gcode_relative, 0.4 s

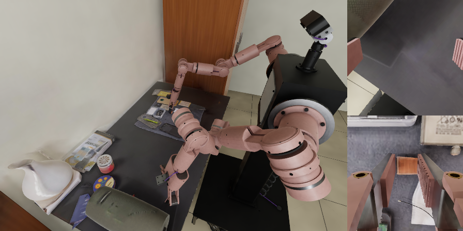R 566 -151 30, 24 1 -97, 5 -100 0, 23. L 335 451 130, 30 3 -95, 62 -77 17, 81. Camera 178 738 759, 30 -72 -63, -92 -38 0

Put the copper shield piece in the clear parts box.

T1 G91 G1 X-2.5 Y-1.4 Z-3.5 A-0.1 B-0.1 C0.1 S25.7
